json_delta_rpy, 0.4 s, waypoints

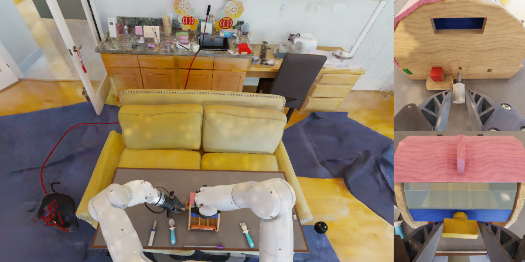R 340 -1 343, 15 0 -99, 1 -100 1, 44. L 404 128 252, 1 -71 -70, -100 -1 -1, 15. Camera -59 54 1451, 67 1 -74, 5 -100 3

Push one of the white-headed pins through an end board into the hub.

{"right": {"position": {"x": 0.4, "y": 0.2, "z": 1.4}, "rotation": {"roll": 0.0, "pitch": 0.0, "yaw": -0.1}, "grip": 0.00}, "left": {"position": {"x": -1.1, "y": -8.7, "z": 0.7}, "rotation": {"roll": -0.5, "pitch": -0.1, "yaw": 0.0}, "grip": 0.00}}
